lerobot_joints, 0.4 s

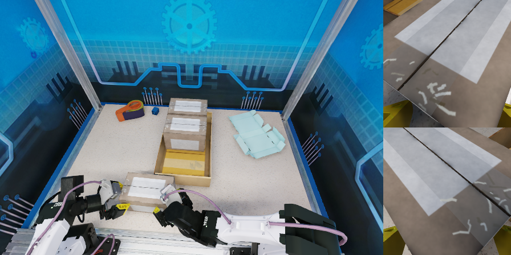R joints 75 80 34 9 25 17, 149 37 104, 57 62 -54, 74 -68 0, 77. L joints 16 33 19 -48 54 57, 156 203 102, 43 -73 -52, -86 -51 0, 68. Camera -83 -67 818, 65 4 -76, 6 -100 0
{"right_j1.pos": 75.2, "right_j2.pos": 80.0, "right_j3.pos": 34.5, "right_j4.pos": 9.0, "right_j5.pos": 24.7, "right_j6.pos": 16.9, "right_grip.pos": 83, "left_j1.pos": 15.8, "left_j2.pos": 33.2, "left_j3.pos": 19.0, "left_j4.pos": -48.1, "left_j5.pos": 54.0, "left_j6.pos": 57.2, "left_grip.pos": 73}

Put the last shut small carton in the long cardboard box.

{"right_j1.pos": 75.8, "right_j2.pos": 74.7, "right_j3.pos": 42.6, "right_j4.pos": -0.7, "right_j5.pos": 22.4, "right_j6.pos": 15.9, "right_grip.pos": 81, "left_j1.pos": 15.0, "left_j2.pos": 35.1, "left_j3.pos": 29.8, "left_j4.pos": -60.7, "left_j5.pos": 57.2, "left_j6.pos": 58.5, "left_grip.pos": 70}
